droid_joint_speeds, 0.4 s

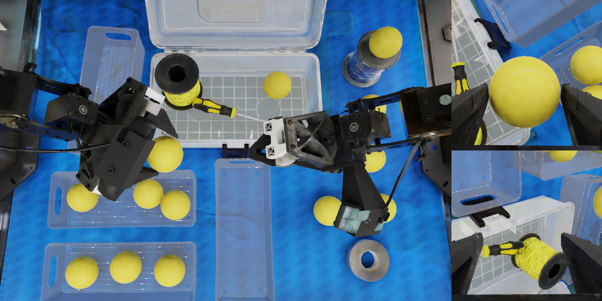R joints 6 -10 35 1 25 -89, -40 -57 178, -6 64 -76, -5 76 65, 61. L joints -3 -18 40 -9 33 35, -37 104 176, -11 -57 -81, -85 47 -22, 53. Camera -137 10 678, 20 0 -98, 1 -100 0

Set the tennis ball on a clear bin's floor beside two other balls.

[0.28, -0.06, 0.09, -0.01, 0.59, -0.03, 0.00, -0.13, 0.00, -0.08, -0.05, 0.63, 1.06, 0.24]
